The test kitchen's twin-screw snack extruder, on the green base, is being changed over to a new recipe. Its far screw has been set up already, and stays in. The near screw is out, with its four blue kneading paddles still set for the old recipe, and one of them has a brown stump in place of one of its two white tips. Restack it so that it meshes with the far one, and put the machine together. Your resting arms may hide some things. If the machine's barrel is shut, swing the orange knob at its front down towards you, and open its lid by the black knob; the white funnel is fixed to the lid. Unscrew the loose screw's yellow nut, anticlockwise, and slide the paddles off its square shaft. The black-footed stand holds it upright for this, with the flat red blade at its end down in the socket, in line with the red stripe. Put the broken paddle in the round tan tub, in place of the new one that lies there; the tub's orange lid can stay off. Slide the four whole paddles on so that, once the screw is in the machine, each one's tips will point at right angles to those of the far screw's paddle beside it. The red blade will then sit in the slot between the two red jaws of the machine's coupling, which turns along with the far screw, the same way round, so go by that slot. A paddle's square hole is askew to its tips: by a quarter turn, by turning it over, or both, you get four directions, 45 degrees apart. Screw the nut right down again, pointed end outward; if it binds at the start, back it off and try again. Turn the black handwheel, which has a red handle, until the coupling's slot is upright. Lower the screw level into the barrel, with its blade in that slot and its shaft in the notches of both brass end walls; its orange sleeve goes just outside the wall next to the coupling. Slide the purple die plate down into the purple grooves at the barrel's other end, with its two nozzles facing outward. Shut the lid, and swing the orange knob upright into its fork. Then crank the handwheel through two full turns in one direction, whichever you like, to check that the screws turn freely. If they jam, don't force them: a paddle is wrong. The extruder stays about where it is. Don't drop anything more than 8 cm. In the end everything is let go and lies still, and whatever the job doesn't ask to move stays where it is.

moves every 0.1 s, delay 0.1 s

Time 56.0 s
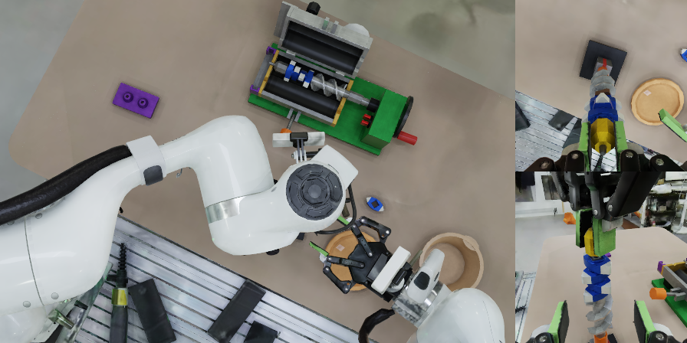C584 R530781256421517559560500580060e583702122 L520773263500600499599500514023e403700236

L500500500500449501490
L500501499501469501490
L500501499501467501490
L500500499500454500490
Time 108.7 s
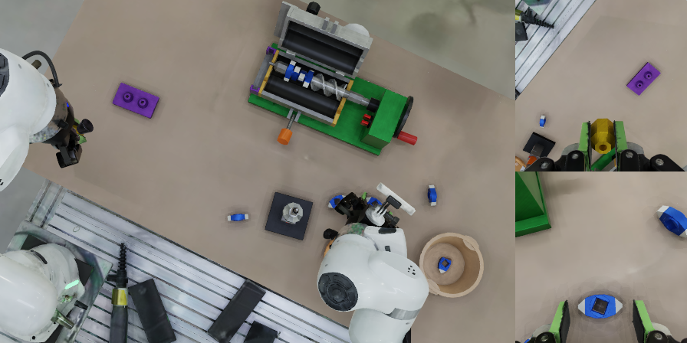C584 R565827269536581546579500439058e565700157 L429749293500600500469500595023e367708194

R502507506
R502506505
R502506504
R501504503501500500460
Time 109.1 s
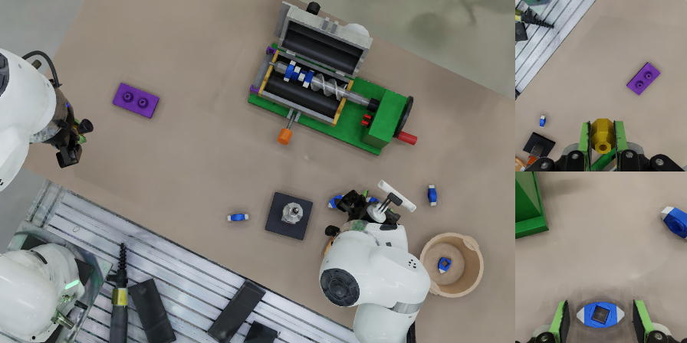C584 R566829271536581546579500439058e566700160 L429749293500600500469500595023e367708194

R500502502501500500460
R499501500500500500460
R499501500500500500460
R499501500500500500460
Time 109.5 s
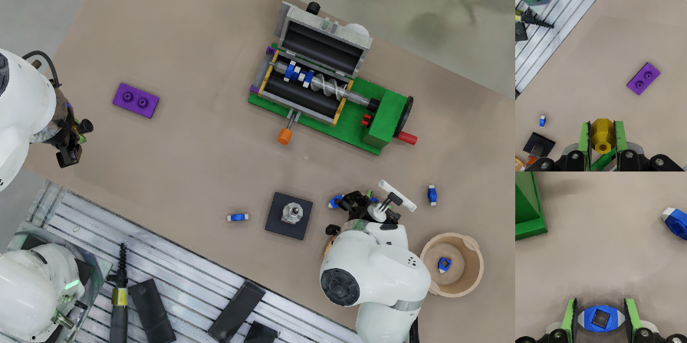C584 R567830272536581547579500439043e567701161 L429749293500600500469500595023e367708194

R500501500500500500460
R500501500500500500460
R500488500
R500475500
